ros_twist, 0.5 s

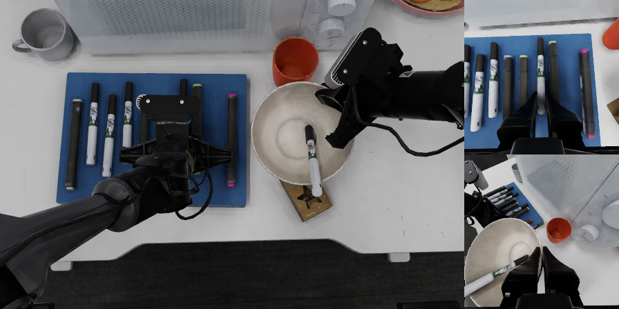R 336 -149 148, 30 55 -78, 82 -57 -8, 6. L 291 69 46, 43 0 -90, -3 -100 -1, 13. Camera 84 -9 856, 23 0 -97, -2 -100 0

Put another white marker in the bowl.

right_twist: {linear: {x: 0.000, y: 0.000, z: 0.000}, angular: {x: 0.00, y: 0.00, z: 0.00}}
right_gripper: {position: 0.000}
left_twist: {linear: {x: -0.053, y: -0.071, z: 0.176}, angular: {x: -0.53, y: 0.03, z: -0.10}}
left_gripper: {position: 0.000}
